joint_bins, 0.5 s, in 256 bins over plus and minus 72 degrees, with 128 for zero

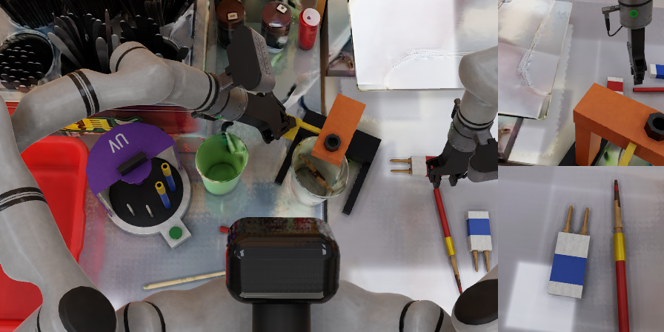R joints 48 77 -128 -56 -100 -88 9, 311 -327 56, -21 -2 -98, -13 99 1, 25. L joints -68 -72 144 84 65 41 -145, 366 -32 201, 9 -64 -76, -99 -14 -1, 0. Camera -62 38 1220, 33 0 -95, -1 -100 0

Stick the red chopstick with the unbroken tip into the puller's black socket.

119 125 127 112 126 130 136 102 128 128 128 128 128 128 128 0
